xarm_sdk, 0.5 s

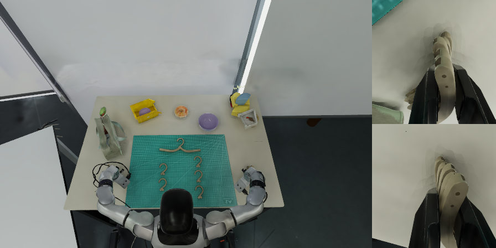R 258 -372 20, 7 -14 -99, 80 60 -3, 11. L 280 373 17, 9 19 -98, -85 52 3, 12. Camera -107 -23 1179, 55 -1 -84, -1 -100 0
right.set_servo_cartesian([258.0, -371.5, 20.0, -178.4, 8.8, 127.2])
right.set_gripper_position(117)
left.set_servo_cartesian([280.5, 373.4, 17.3, 178.5, 12.2, -121.8])
left.set_gripper_position(122)

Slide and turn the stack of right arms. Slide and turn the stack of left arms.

right.set_servo_cartesian([254.3, -364.1, 20.7, -179.5, 9.0, 98.7])
right.set_gripper_position(79)
left.set_servo_cartesian([270.9, 366.1, 20.2, 179.7, 12.0, -94.4])
left.set_gripper_position(73)
